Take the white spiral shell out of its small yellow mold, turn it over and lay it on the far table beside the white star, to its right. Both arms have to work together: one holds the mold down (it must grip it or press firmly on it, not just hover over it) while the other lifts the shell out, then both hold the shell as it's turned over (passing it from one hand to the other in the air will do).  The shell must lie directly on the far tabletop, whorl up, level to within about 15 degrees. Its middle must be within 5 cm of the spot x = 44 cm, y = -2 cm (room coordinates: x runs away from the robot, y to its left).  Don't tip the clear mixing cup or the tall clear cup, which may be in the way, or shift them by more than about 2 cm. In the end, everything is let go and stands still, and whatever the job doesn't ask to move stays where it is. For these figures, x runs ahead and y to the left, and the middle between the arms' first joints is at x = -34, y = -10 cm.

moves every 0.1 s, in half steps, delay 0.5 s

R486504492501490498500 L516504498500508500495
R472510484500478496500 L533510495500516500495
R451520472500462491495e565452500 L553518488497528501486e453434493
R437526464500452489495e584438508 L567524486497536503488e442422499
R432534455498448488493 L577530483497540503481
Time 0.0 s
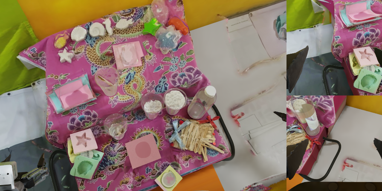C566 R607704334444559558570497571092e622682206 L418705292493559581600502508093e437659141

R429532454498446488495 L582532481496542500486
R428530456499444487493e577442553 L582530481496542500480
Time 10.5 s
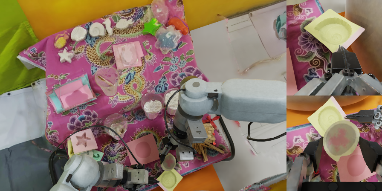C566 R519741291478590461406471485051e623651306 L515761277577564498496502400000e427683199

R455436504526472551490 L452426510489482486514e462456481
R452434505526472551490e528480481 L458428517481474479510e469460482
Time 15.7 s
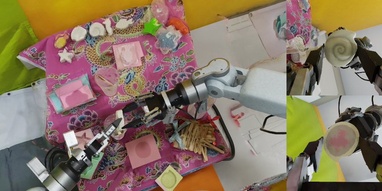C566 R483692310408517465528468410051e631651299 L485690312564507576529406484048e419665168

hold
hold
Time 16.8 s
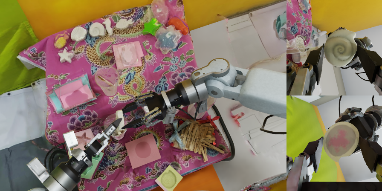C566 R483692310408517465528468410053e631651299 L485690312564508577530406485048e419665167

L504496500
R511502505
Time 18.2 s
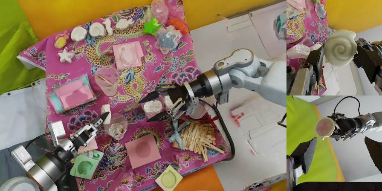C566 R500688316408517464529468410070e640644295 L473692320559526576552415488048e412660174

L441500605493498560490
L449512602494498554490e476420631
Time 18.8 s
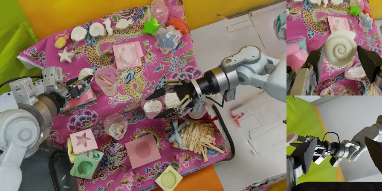C566 R504688317408517465529468410070e641643294 L456693350529562573593465493048e406659208

L486582581498498510490
L491602577498496506490
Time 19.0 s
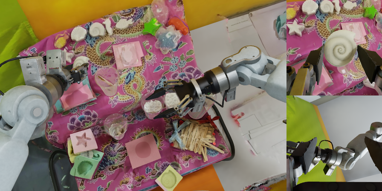C566 R504688317408517465529468410070e641643294 L451695360516568572598483494048e404652222

L495606581
L488596558e548504560
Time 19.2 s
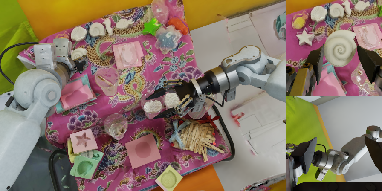C566 R504688317408517465529468410070e641643294 L449700370507571570600496494048e406649232

L480580535e534498543
L478550521
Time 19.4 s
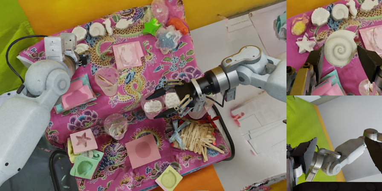C566 R504688317408517465529468410070e641643294 L448707378504571570600501494048e410648241

L488534512
L491516505
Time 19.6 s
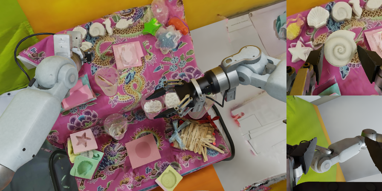C566 R504688317408517465529468410070e641643294 L450717387503571570600502493048e416650248

L496508500
hold
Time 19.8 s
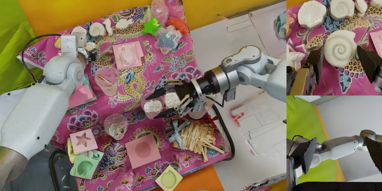C566 R504688317408517465529468410070e641643294 L450726392503572570600501494048e421651254

hold
hold
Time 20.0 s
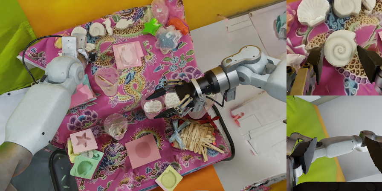C566 R504688317408517465529468410070e641643294 L449730394502572570600502495048e423651257

hold
hold
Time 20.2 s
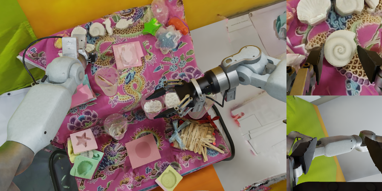C566 R504688317408517465529468410070e641643294 L448732394502572569600502495048e424652257

hold
L500508500
L499516502
L498522499
L496522500
L497516501
L499512502e500490509
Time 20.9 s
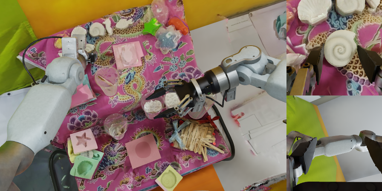C566 R504688317408517465529468410070e641643294 L448732395502572570600502495048e424652257

L500506500e499488508
L497504497
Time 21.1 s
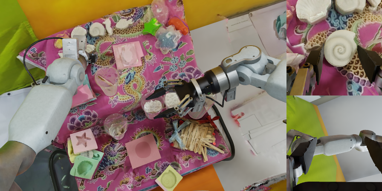C566 R504688317408517465529468410070e641643294 L448734395502572570600502495048e424652257

L497504497498500499514
L499504497498500499514
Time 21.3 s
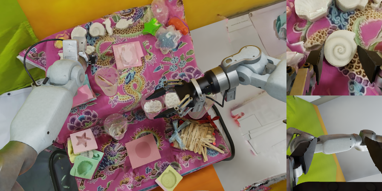C566 R504688317408517465529468410070e641643294 L448736395502572570600502495048e425653258

L497502497500500500512
hold
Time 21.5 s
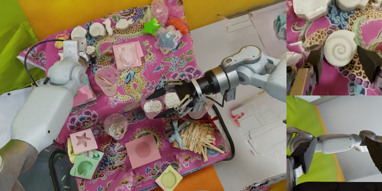C566 R504688317408517465529468410070e641643294 L448736395502571570600502495048e425652258

hold
hold
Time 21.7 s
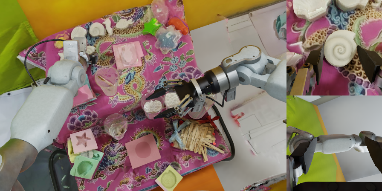C566 R504688317408517465529468410070e641643294 L448736395502571570600502495049e425652259

hold
hold
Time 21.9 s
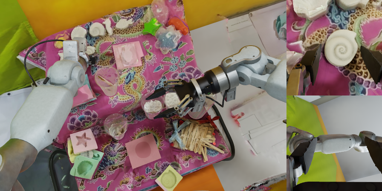C566 R504688317408517465529468410070e641643294 L448737395502572570600502495059e425652259

hold
hold
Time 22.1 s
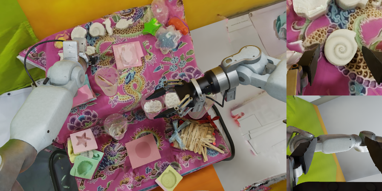C566 R504688317408517465529468410070e641643294 L448737395502572570600502495061e425652259

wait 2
L501488498
L501476498
L502452494
L504436491
L500420470
L496412448e440454452
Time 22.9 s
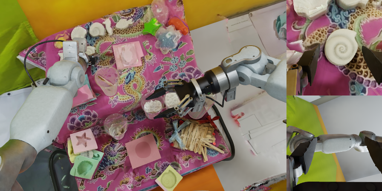C566 R504688317408517465529468410070e641643294 L447737395502572570600502495061e425651258

L493416445e443450451
L500426450
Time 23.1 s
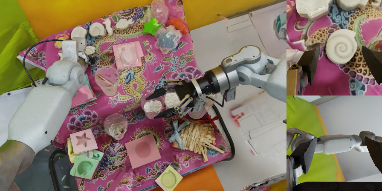C566 R504688317408517465529468410070e641643294 L447734394502572570600502495061e423651257

L506450461
L504462476
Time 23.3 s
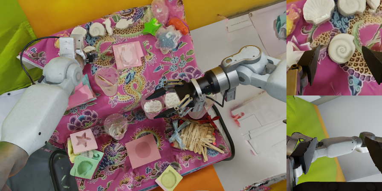C566 R504688317408517465529468410070e641643294 L446728392501572569600502496061e419648255

L505480489e489476495
L503492499e496480505
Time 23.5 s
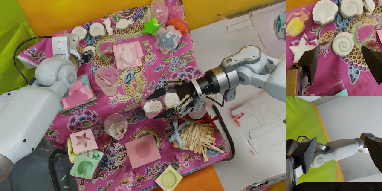C566 R504688317408517465529468410070e641643294 L444719386501572570600502497061e413644250

hold
hold
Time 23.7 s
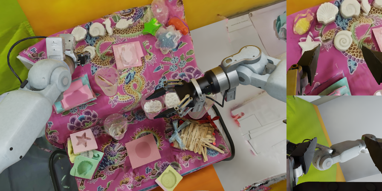C566 R504688317408517465529468410070e641643294 L444713381501572570600502496061e409640245

L502496501
L502496501
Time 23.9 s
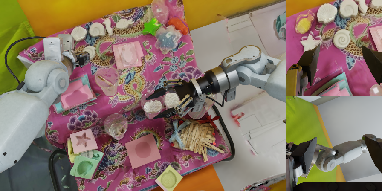C566 R504688317408517465529468410070e641643294 L444710379502572570600502495061e407639243

hold
hold
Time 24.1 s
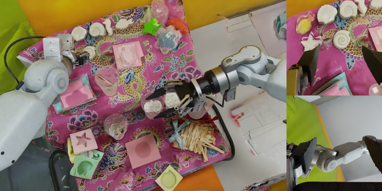C566 R504688317408517465529468410070e641643294 L444710379502572570600502495061e407637244

hold
hold
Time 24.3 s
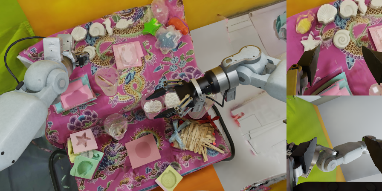C566 R504688317408517465529468410070e641643294 L444710379502572570600502495061e407637244

hold
hold
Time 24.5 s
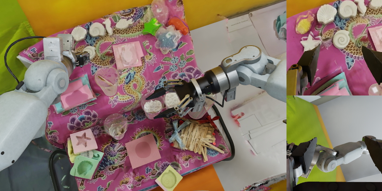C566 R504688317408517465529468410070e641643294 L444709379502572570600502495061e407637244

hold
hold
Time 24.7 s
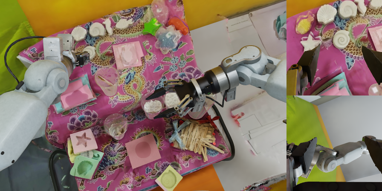C566 R504688317408517465529468410070e641643294 L444709379502572570600502495061e407637244

hold
hold
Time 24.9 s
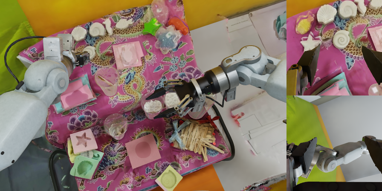C566 R504688317408517465529468410070e641643294 L444709379502572570600502495061e407637244

hold
hold
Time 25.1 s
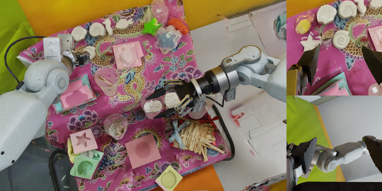C566 R504688317408517465529468410070e641643294 L444709379502572570600502495061e407637244

hold
hold
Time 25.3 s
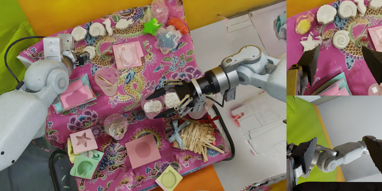C566 R504688317408517465529468410070e641643294 L444709379502572570600502495061e407637244

done
